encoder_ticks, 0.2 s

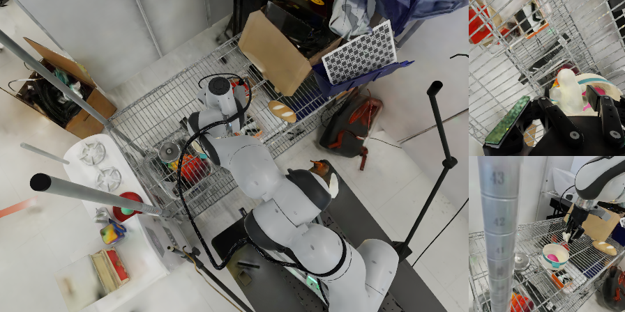R joints 25 50 -27 -89 31 134 -77, 710 31 69, 4 3 -100, -87 49 -2, 57. Camera 313 212 1271, 19 -13 -97, -54 -84 0
2327,2622,1736,1041,2402,3572,1177,57

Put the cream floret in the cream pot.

2396,2594,1713,1007,2371,3547,1251,17
